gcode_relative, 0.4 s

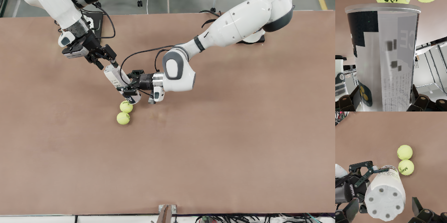R 386 -232 279, 31 38 -87, -21 -87 -45, 85. L 416 -202 196, -14 -96 -26, 95 -20 25, 75. Camera 864 34 1031, -34 -2 -94, 1 100 -2

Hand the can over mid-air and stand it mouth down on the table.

T1 G91 G1 X4.8 Y5.9 Z-13.5 A-0.2 B0.2 C0.0 S85.3
T2 G91 G1 X0.0 Y0.0 Z0.0 A0.0 B0.0 C0.0 S35.0
